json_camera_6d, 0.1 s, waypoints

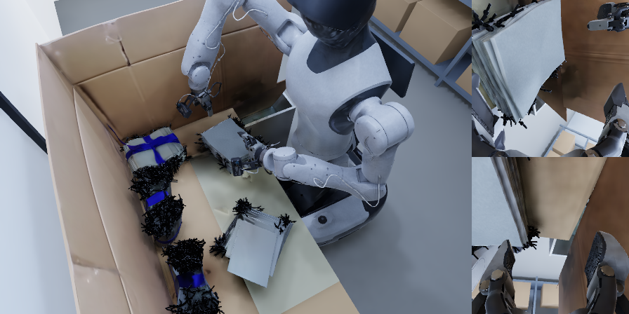R -139 -217 1340, 6 49 87, -61 -67 42, 83. L 22 -39 1196, -60 -25 76, -18 -88 -43, 121. Camera 1186, 0 -53 -85
{"right": {"position": [-0.139, -0.217, 1.340], "rotation": [-0.791, 0.556, -0.256, -0.609, -0.673, 0.420], "gripper": 0.083}, "left": {"position": [0.022, -0.039, 1.196], "rotation": [-0.775, 0.398, -0.490, -0.181, -0.883, -0.432], "gripper": 0.121}}

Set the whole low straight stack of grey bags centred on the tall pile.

{"right": {"position": [-0.137, -0.219, 1.351], "rotation": [-0.792, 0.552, -0.261, -0.608, -0.673, 0.421], "gripper": 0.082}, "left": {"position": [0.024, -0.045, 1.204], "rotation": [-0.781, 0.406, -0.475, -0.189, -0.878, -0.439], "gripper": 0.121}}
